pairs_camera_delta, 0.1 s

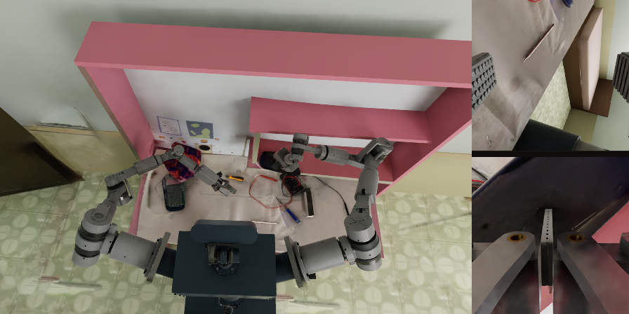R 196 22 1339, -5 6 100, -62 -79 2, 0. L -20 174 1388, 79 59 20, 39 -22 -89, 79. Camera 1438, 0 -47 -89

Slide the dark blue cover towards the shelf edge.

R: position x=-2 y=+2 z=-1 rotation rx=-0.6 ry=+0.2 rz=+0.0 | L: position x=+0 y=+0 z=+0 grip=+2
